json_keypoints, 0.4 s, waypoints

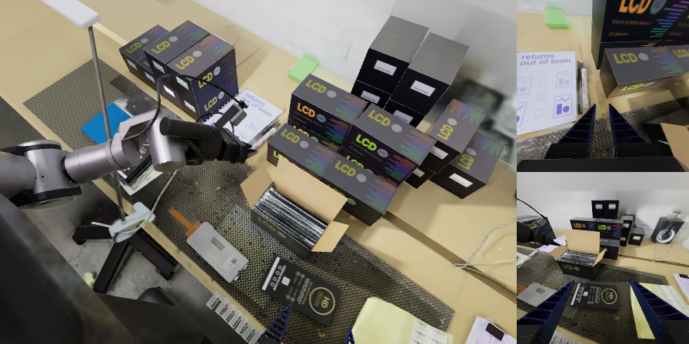R 242 -318 202, 92 27 -28, 28 -96 2, 103. L 505 48 76, 71 -28 -65, -22 -96 18, 26. Camera 176 -238 749, 37 30 -88, 63 -78 0
{"right": {"points": [131.4, -350.2, 236.2, 224.5, -259.0, 201.0, 259.6, -377.3, 203.7]}, "left": {"points": [419.6, 82.0, 153.4, 499.8, 26.2, 80.0, 509.8, 70.4, 71.7]}}

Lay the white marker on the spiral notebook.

{"left": {"points": [459.5, 80.8, 144.2, 537.0, 49.4, 55.2, 541.5, 95.2, 54.8]}}
